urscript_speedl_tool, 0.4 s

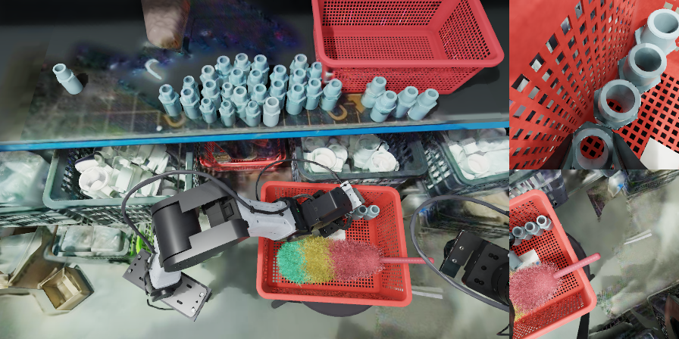R 356 498 70, 23 88 42, 88 0 -47, 98. L 215 784 248, 59 72 37, 49 4 -87, 24. Camera 800, 0 91 42, 100 0 0

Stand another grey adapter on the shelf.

speedl(in_tool([0.000, 0.000, 0.000, 0.00, 0.00, 0.00]), a=5) # right
rq_move(0) # right
speedl(in_tool([0.071, -0.006, -0.128, 0.00, -0.01, 0.00]), a=5) # left
rq_move(255) # left
